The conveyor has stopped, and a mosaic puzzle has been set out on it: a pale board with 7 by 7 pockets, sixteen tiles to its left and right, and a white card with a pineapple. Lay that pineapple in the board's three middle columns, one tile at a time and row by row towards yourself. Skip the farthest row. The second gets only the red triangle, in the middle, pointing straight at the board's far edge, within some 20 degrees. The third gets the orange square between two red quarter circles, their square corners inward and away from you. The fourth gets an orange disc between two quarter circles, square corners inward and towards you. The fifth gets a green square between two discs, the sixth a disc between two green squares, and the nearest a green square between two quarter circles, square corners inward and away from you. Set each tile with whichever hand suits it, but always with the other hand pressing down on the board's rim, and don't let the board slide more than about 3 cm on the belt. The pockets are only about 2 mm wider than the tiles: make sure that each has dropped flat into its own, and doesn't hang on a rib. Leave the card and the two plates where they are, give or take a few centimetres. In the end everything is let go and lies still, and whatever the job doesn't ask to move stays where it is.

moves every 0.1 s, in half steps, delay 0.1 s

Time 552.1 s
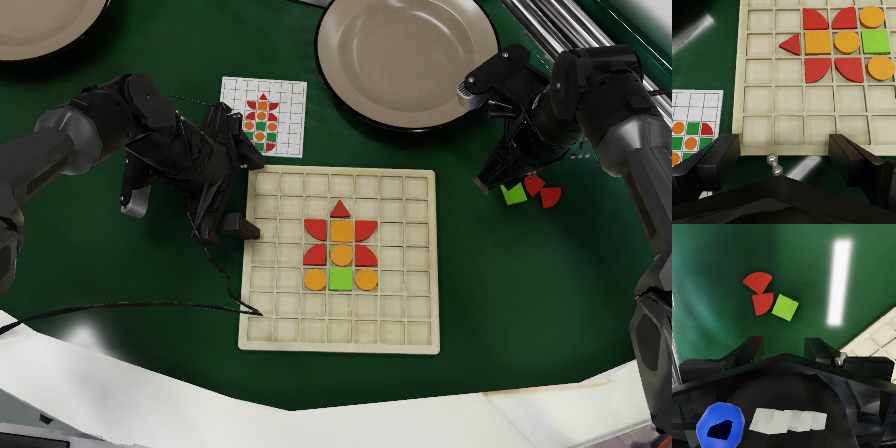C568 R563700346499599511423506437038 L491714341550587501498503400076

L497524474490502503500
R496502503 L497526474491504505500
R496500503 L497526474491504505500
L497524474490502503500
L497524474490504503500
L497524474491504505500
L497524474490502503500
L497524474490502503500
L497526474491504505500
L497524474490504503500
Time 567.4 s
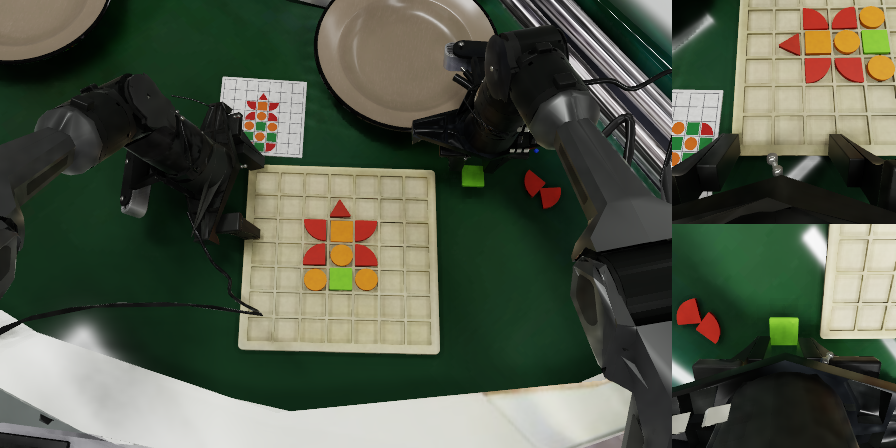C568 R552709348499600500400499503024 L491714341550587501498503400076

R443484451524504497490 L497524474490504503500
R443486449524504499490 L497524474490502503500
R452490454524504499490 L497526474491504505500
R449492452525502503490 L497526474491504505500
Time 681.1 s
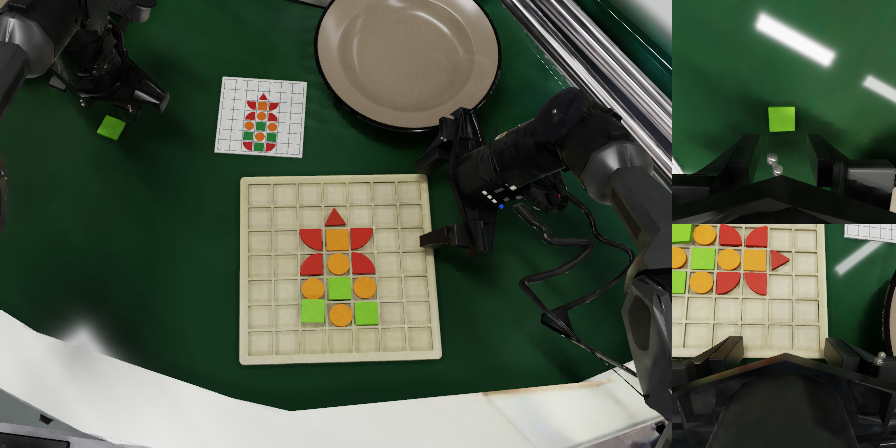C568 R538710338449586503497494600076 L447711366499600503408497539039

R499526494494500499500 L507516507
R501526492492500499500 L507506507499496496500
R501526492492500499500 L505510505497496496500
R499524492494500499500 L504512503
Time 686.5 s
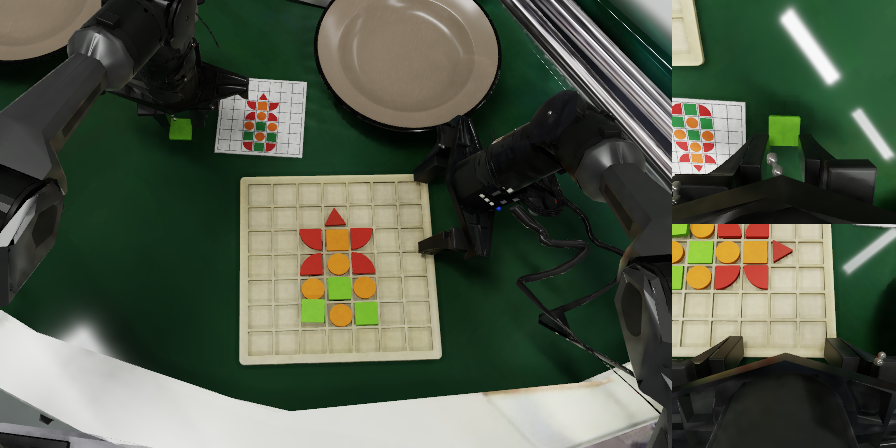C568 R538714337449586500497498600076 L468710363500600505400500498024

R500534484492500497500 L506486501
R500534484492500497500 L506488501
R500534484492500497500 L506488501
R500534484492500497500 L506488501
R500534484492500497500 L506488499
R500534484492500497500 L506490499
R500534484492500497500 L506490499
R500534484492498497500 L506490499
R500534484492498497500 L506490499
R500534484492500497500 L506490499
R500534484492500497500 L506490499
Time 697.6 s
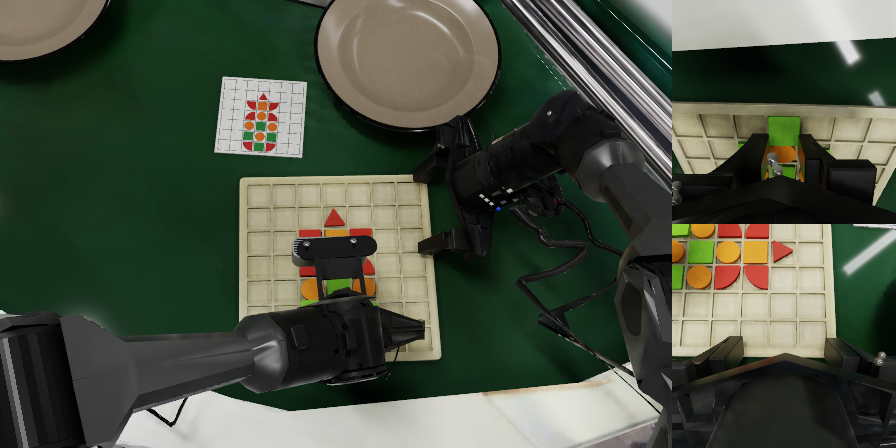C568 R538714337448586500497498600076 L515714301505596526400506497024

R502534486492500497500 L497508504
R502534486492500497500 L497508504
R502534486492500497500 L497508504
R502534486492500497500 L495508505
R502534486492500497500 L495508507
R502534486492500497500 L497508504
R502534486492500497500 L497508504
R502534486492500497500 L497508504
R502534486492500497500 L497508504
R502534486492500497500 L497508504
R502534486492500497500 L495508505
R502534486492500497500 L486514500499502508490
R502534486492500497500 L477522493499502510490
R502534486492500497500 L479518493499502510490
R502534486492500497500 L481514496499502508490
R502534486492500497500 L483516494499502508490
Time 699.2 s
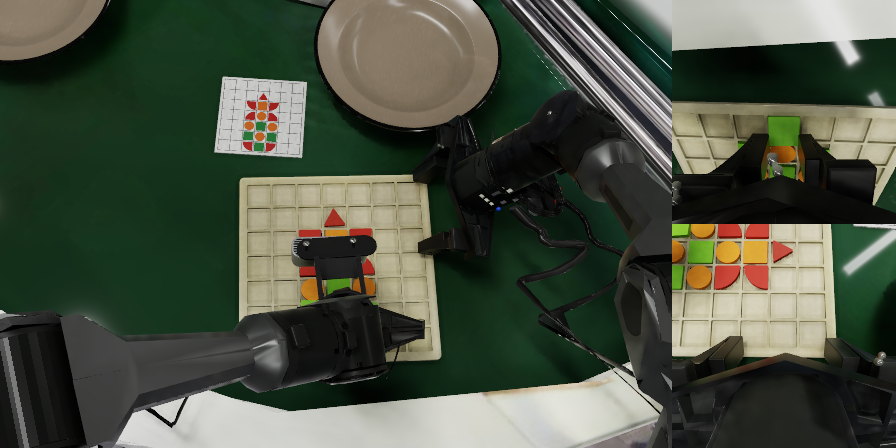C568 R538714337448586500497499600076 L515714301504596526400505497023

R502534486492500497500 L481518494499502508490
R502534486492500497500 L488516487499504508490
R502534486492500497500 L496516482499506508490
R502534486492500497500 L496514482499506506490
R502534486492500497500 L496512484499506506490
R502534486492500497500 L494514485499504506490
R502534486492500497500 L492516485499504508490
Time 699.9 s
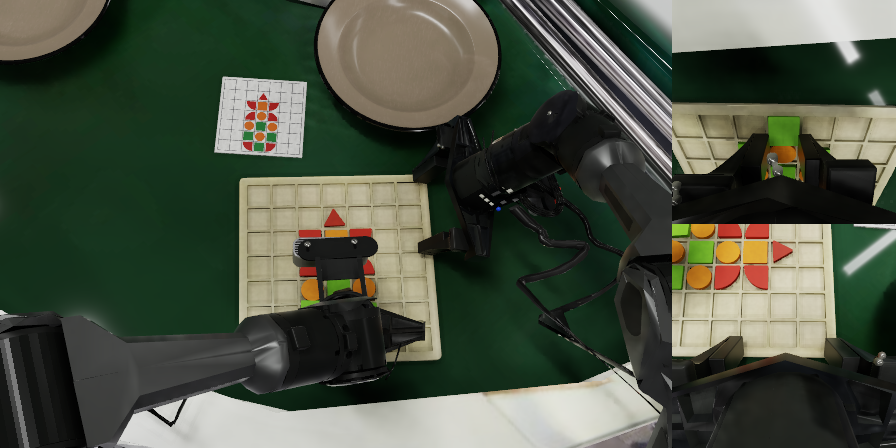C568 R538714337448586500497498600076 L515714301504596526400505498023

R502534486492500497500 L485518492499502508490
R502534486492500497500 L481518494497500508490
R502534486492500497500 L479518495497500508490
R502534486492500497500 L492510499499500504490
R502534486492500497500 L502502502500500502490
R502534486492500497500
R502534486492500497500 L500504500
R502534486492500497500 L500506500
R502534486492500497500 L498506500
R502534486492500497500 L498506500
R502534486492500497500 L498506500
R502534486492500497500 L498506500
R502534486492500497500 L498506500
R502534486492500497500 L498506500
R502534486492500497500 L498504500
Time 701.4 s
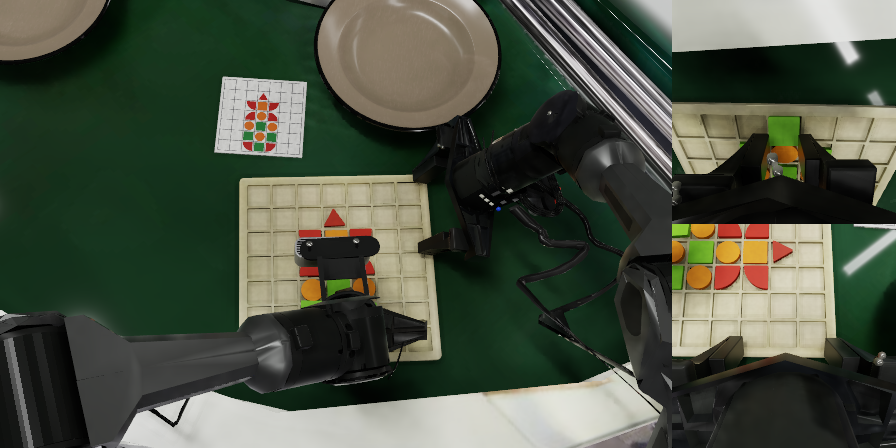C568 R538714337448586500497498600076 L515714301504596526400505497023

R502534486492500497500 L498504500
R502534486492500497500
R502534486492500497500
R502534486492500497500
R502534486492500497500
R502534486492500497500
R502534486492500497500
R502534486492500497500 L498502500500500500514
R502534486492500497500 L498502500500500500509
R502534486492500497500 L500488500502500498500
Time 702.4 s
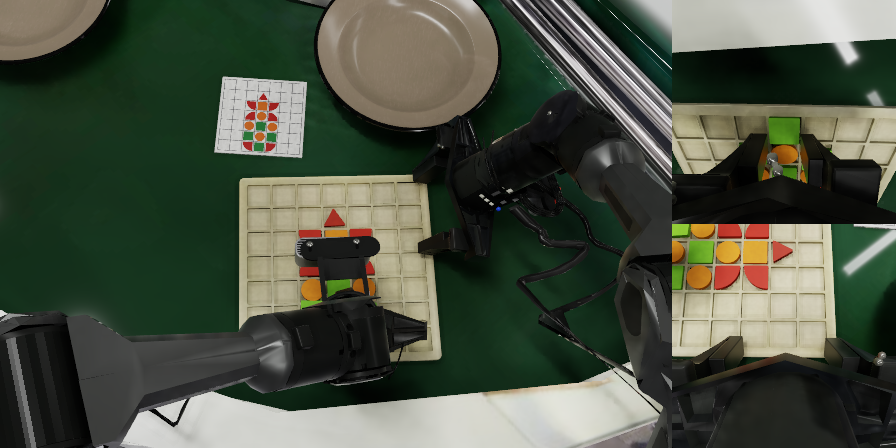C568 R538714337448586500497498600076 L515715301503597526400504497030

R502534486492500497500 L502470500503500492500
R502534486492500497500 L508462499503500490500
R502534486492500497500 L514456500504502487500
R502534486492500497500 L514466500503502490500
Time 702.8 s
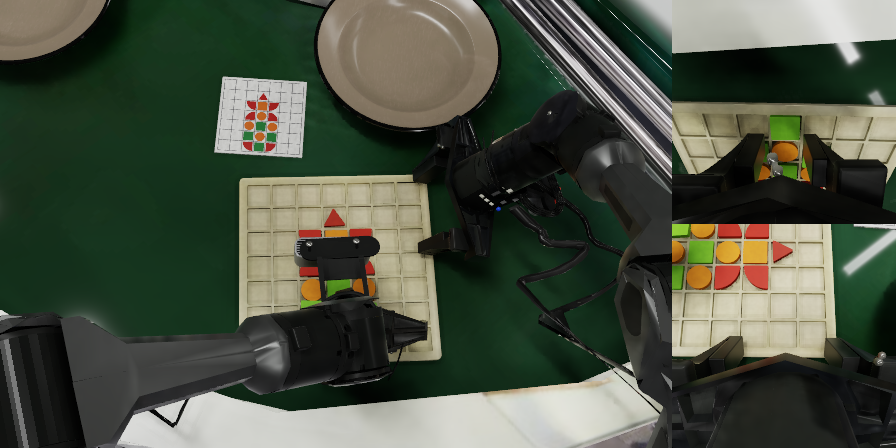C568 R538714337448586500497498600076 L515713301505596526400506498032

R502534486492500497500 L514474500503500492500
R502534486492500497500 L512486502501500494478
R502534486492500497500 L510492501501500496478
R502534486492500497500 L506506503500500500480
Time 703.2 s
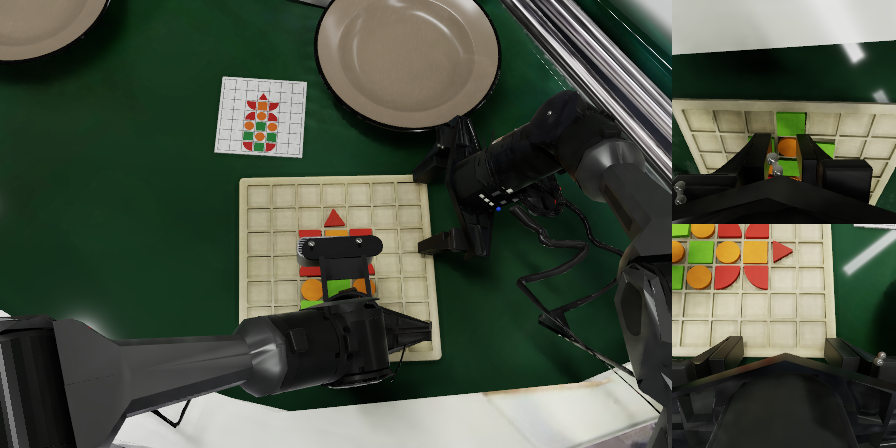C568 R538714337448586500497498600076 L516712301507596527400507498016

R502534486492500497500 L506518503499500504489
R502534486492500497500 L500524502499500506500
R502534486492500497500 L492522501499500506500
R502534486492500497500 L482516500499498506500
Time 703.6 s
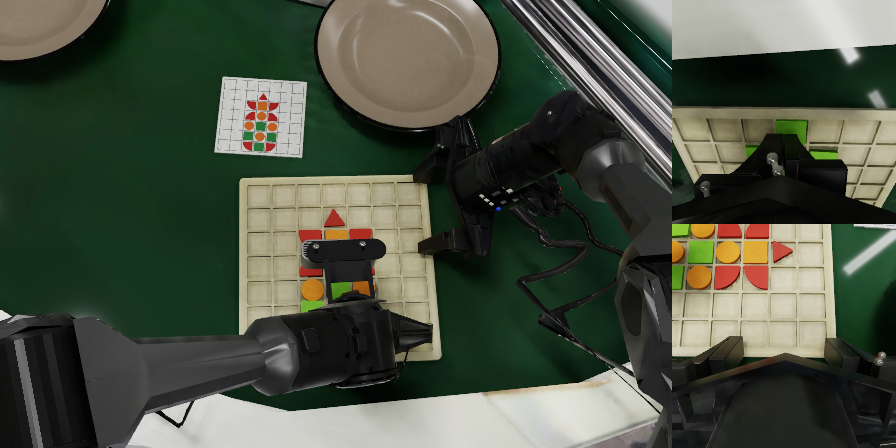C568 R538714337448586500497498600076 L516714301504596526400505498000

R502534486492500497500 L474516499497498506500
R502534486492500497500 L472514500497498506500
R502534486492500497500 L470514500499498506500
R502534486492500497500 L469516498497498508500
R502534486492500497500 L469518498497498508500
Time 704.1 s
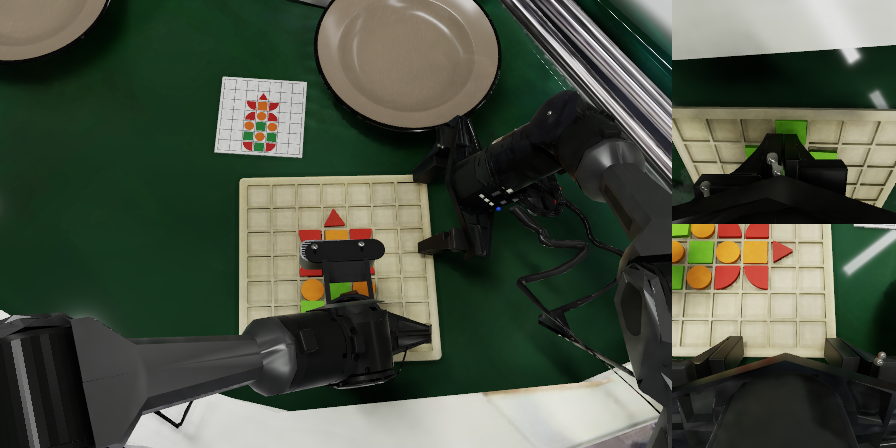C568 R538714337448586500497498600076 L516714301505596526400505498000

R502534486492500497500 L482514486497502508500
R502534486492500497500 L494512473499506506500
R502534486492500497500 L494510471499508506500
R502534486492500497500 L494510469499508506500
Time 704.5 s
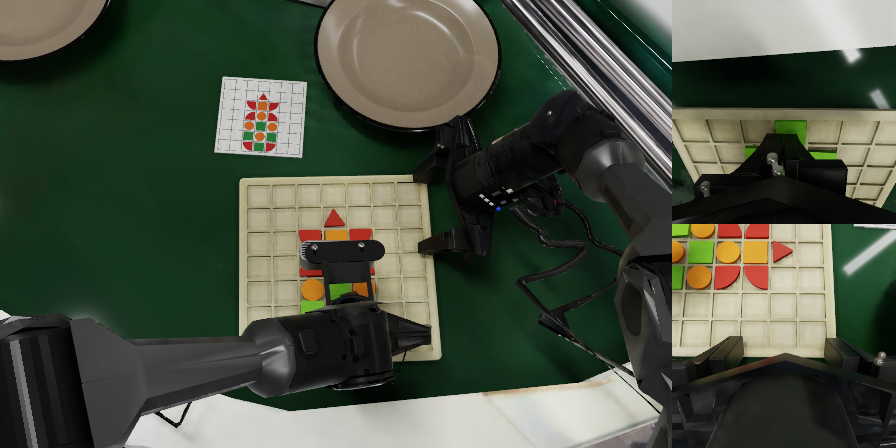C568 R538714337448586500497498600076 L516714300505596527400505500000

R502534486492500497500 L490512473497504506500
R502534486492500497500 L489514477497502506500
R502534486492500497500 L489512481
R502534486492500497500 L492508483496500503500
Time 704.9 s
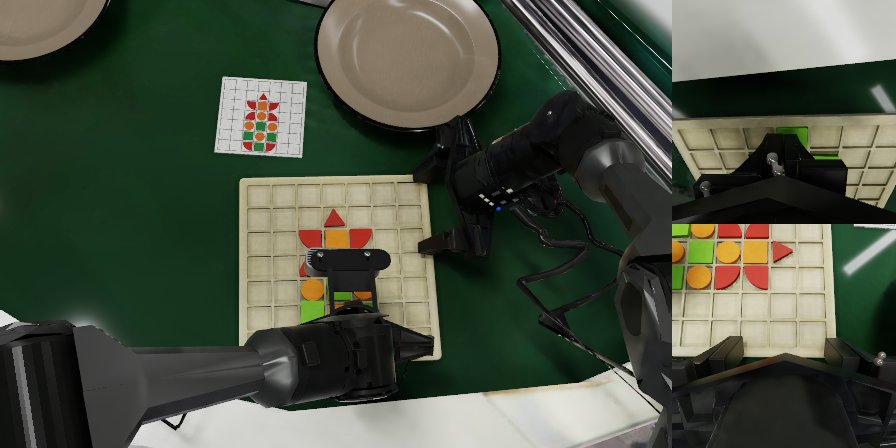C568 R538714337448586500497498600076 L517714299504596527400504502000

R502534486492500497500 L490494489498498498500
R502534486492500497500 L489478495499498494500
R502534486492500497500 L489466495499498492500
R502534486492500497500 L494454497500498488500
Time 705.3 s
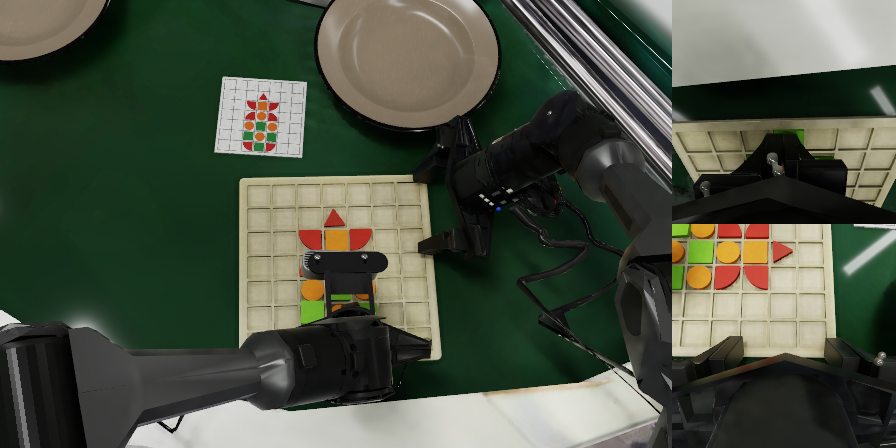C568 R538714337448586500497498600076 L516714298504596526400504502000

R502534486492500497500 L500450500502498486500
R502534486492500497500 L498456502502498488500
R502534486492500497500 L498470502503500492500
R502534486492500497500 L498480500
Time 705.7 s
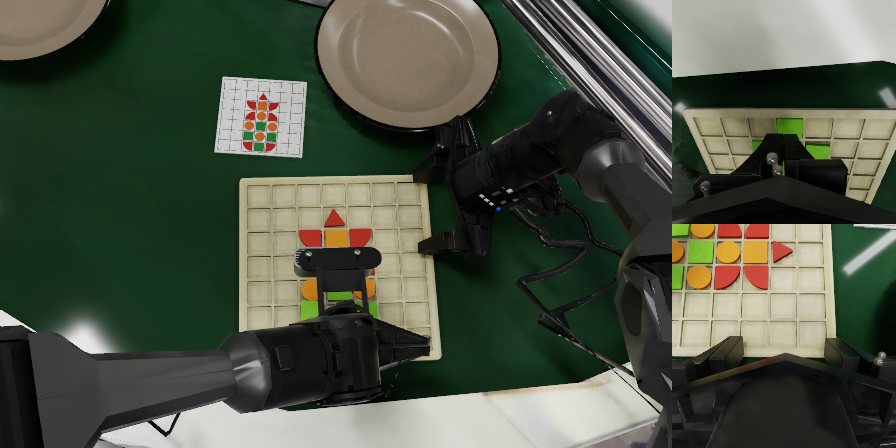C568 R538714337448586500497498600076 L516708297509596527400509502000

R502534486492500497500 L498486502
R502534486492500497500 L500488502
R502534486492500497500 L501486504
R502534486492500497500 L501486504
R502534486492500497500 L501486504
R502534486492500497500 L501488504
R502534486492500497500 L501486504
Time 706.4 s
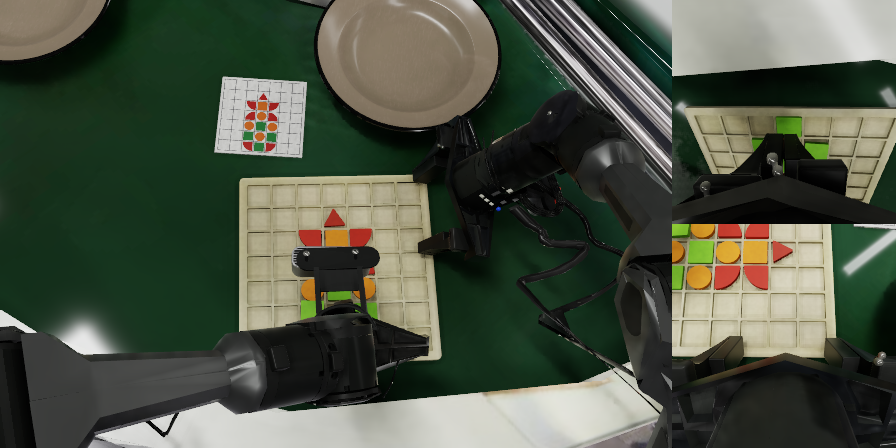C568 R538714337448586500497498600076 L515708297510596527400510502000

R502534486492500497500 L500490502
R502534486492500497500 L500492502
R502534486492500497500 L500492502
R502534486492500497500 L500492502
R502534486492500497500 L498492502
R502534486492500497500 L498492502
R502534486492500497500 L500492502
R502534486492500497500 L500492502
R502534486492500497500 L500492502
R502534486492500497500 L500492502
R502534486492500497500 L501492504
R502534486492500497500 L491500521500492500500
R502534486492500497500 L479510539498486502500
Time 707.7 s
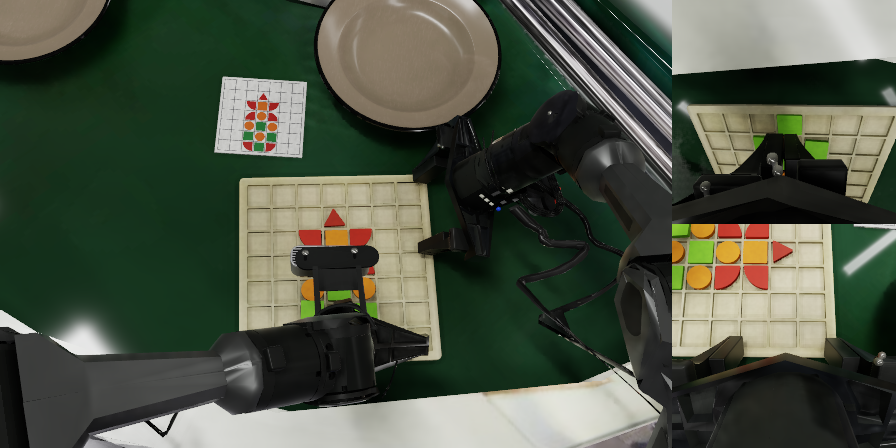C568 R538714337448586500497498600076 L515707297511596527401511502000

R502534486492500497500 L471516552499482504500
R502534486492500497500 L467522557497480506500
R502534486492500497500 L468526551497482506500
R502534486492500497500 L472522546497484506500
